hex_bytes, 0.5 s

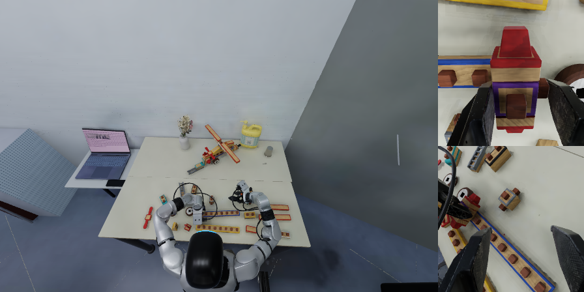R 76 922 401, -72 60 34, 64 41 64, 50. L -123 1025 338, 0 100 -1, -100 0 -4, 42. Camera 1066, 0 76 65, 100 1 0

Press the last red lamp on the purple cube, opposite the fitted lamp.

80080080080080080061482181E8797E783A808FFF
